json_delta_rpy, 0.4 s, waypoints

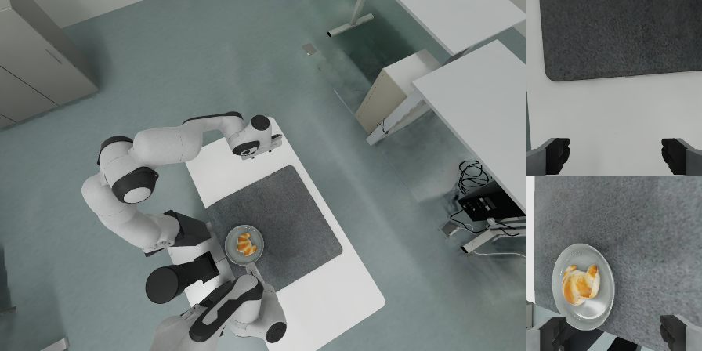R 340 -168 123, 0 49 -87, 0 -87 -49, 75. L 614 312 152, 0 0 -100, -100 9 0, 78. Camera 424 -62 1132, 14 26 -95, 88 -47 0

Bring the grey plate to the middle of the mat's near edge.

{"done": true}
